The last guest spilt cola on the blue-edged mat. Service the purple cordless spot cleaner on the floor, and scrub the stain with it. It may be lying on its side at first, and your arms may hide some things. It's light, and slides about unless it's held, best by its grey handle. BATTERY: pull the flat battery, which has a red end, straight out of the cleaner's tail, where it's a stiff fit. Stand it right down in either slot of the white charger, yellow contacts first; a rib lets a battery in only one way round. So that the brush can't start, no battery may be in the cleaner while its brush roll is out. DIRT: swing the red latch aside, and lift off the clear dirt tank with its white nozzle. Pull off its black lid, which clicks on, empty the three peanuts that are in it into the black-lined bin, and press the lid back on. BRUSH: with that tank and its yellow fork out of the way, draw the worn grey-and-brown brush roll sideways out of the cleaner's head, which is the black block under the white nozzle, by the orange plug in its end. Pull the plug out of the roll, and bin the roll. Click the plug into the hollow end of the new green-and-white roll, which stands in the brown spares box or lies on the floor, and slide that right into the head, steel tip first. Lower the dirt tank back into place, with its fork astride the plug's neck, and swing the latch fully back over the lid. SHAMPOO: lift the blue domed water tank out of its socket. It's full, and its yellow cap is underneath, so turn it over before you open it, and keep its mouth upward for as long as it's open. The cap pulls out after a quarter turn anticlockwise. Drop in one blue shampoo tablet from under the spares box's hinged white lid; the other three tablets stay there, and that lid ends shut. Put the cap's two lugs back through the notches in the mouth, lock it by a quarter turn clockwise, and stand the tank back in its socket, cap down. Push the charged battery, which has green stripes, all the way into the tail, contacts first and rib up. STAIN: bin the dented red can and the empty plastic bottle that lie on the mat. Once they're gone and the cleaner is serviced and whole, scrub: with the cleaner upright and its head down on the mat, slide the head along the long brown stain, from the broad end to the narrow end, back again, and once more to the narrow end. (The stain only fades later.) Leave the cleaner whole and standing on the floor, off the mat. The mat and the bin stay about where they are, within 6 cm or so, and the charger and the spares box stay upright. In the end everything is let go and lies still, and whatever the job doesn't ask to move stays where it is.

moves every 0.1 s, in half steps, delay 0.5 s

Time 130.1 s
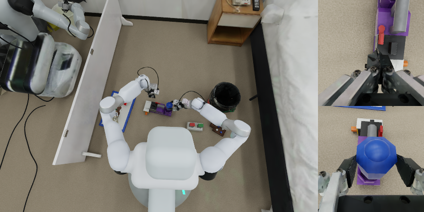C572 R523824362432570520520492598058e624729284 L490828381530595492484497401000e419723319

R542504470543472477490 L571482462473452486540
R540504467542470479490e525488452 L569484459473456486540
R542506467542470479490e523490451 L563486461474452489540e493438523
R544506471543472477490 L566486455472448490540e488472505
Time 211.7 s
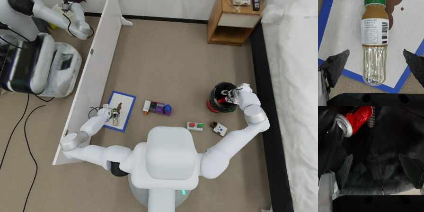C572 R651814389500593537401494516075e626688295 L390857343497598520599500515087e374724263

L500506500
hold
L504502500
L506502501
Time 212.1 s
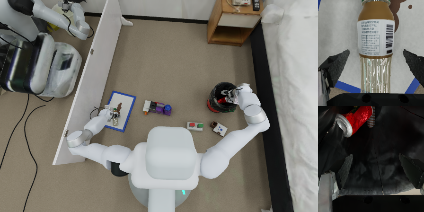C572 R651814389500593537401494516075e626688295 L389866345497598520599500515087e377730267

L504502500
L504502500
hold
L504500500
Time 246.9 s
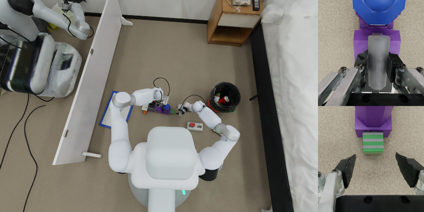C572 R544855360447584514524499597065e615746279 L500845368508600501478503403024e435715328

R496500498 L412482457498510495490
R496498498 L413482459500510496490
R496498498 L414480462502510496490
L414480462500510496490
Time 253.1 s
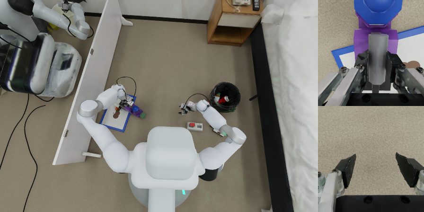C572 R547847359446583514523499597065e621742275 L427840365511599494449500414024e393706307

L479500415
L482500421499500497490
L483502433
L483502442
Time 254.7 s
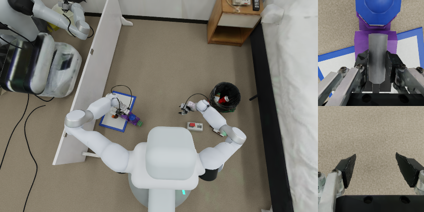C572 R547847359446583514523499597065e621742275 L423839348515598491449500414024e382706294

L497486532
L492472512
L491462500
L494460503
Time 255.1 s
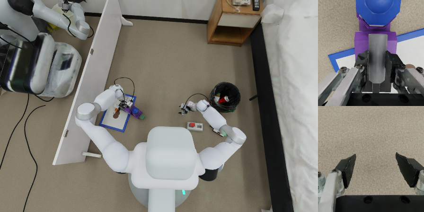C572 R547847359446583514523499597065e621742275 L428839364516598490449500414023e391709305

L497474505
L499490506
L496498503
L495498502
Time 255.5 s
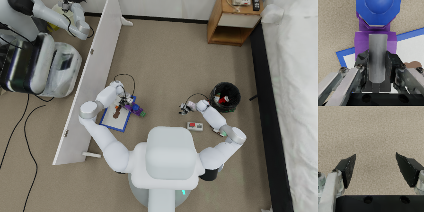C572 R547847359446583514523499597065e621742275 L429836369516598490449499414024e394711307

L495498502
L495498502
L494498503
L494498503
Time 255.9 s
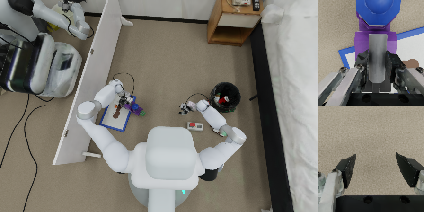C572 R547847359446583514523499597065e621742275 L429832370516598490449500414024e393709306

L495498502
L495498502
L494498503
L495498502
L495498502
L528500494
L562502485
L603504475
L624506469500504500490
L628506465
L623506462e528530516
L619506465502502501490e532536517
L619508465
L619508465
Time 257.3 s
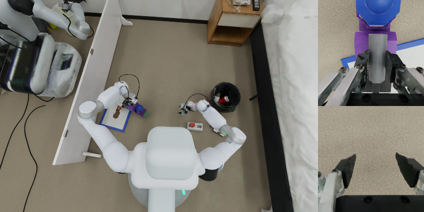C572 R547847359446583514523499597065e621742275 L442833366515598491450499413024e395709308

L617510466
L566522480
L524532492
L493530501
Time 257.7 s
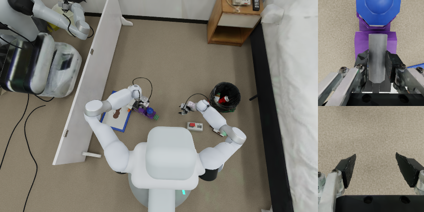C572 R547847359446583514523499597065e621742275 L466834360513599491450499414024e401714312

L492524503
L494520499e505520496
L496518495e505518496
L497512494
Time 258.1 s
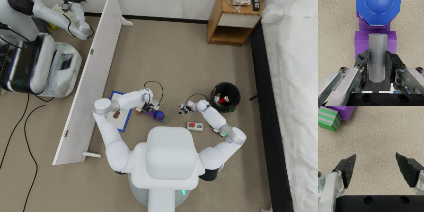C572 R547847359446583514523499597065e621742275 L485837354515599491448500414024e410719317

L497508494
L497506494
L497506494
L498506495
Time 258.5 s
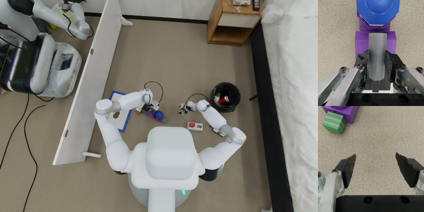C572 R547847359446583514523499597065e621742275 L484840355514599492449500414024e411721316

L498506495
L497506494
L497506494
L498506495
L498506495
L497506494
L497506494
L498506495
L498506495499500502527
L497506494499500502527
L497508494499500502523
L494512490498500504508
L494512490
L492512489
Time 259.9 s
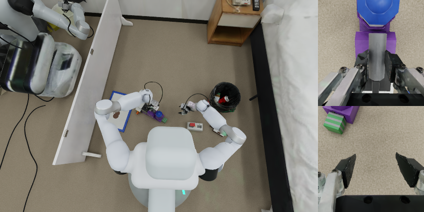C572 R547847359446583514523499597065e621742275 L484841355514599492449500414025e411722316

L491512491
L491512491
L488482494
L484454496
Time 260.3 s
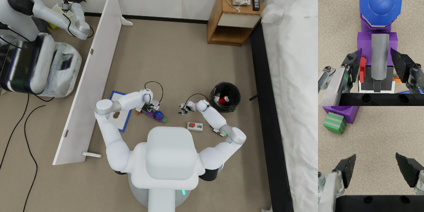C572 R547847359446583514523499597065e621742275 L485840356514599492449500414049e411722316

L484440501
L486442497
L487442495
L488440498
L491470495e482494491
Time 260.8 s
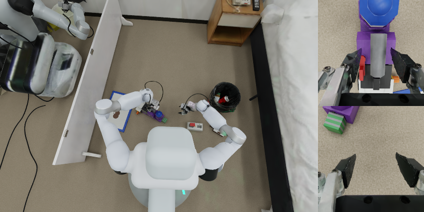C572 R547847359446583514523499597065e621742275 L484837356513599492449500414050e411720316

L493498492e491508491
L492516485
L490514488
L491514491
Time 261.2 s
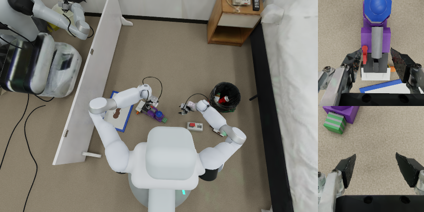C572 R547847359446583514523499597065e621742275 L483822358513599492449500414050e406713316

L491514491
L491514491
L491514491
L491514491
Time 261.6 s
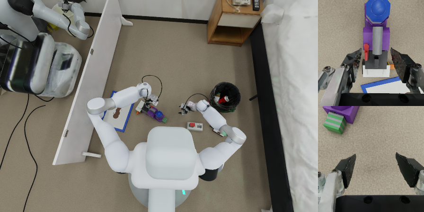C572 R547847359446583514523499597065e621742275 L483818358514599492449500414050e405712315

L492510494
L496504495
L496502498
hold
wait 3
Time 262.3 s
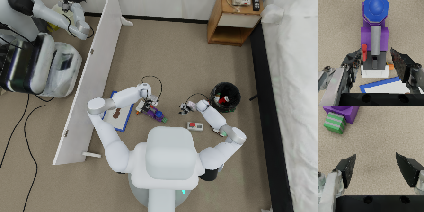C572 R547847359446583514523499597065e621742275 L482820357513599492449499414050e405712315

hold
hold
hold
hold
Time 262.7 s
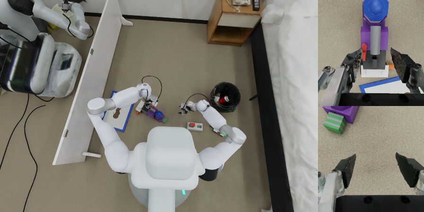C572 R547847359446583514523499597065e621742275 L482820357513599492449499414050e405712315

hold
hold
hold
hold
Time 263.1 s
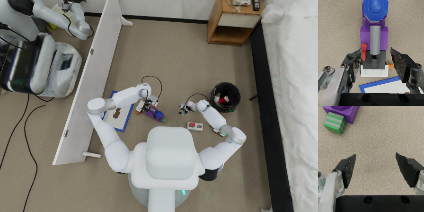C572 R547847359446583514523499597065e621742275 L482820357513599492449499414050e405712315

hold
hold
hold
hold
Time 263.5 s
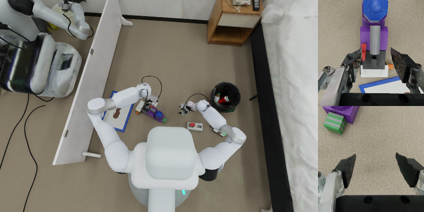C572 R547847359446583514523499597065e621742275 L482820357513599491449499414050e405712315

done
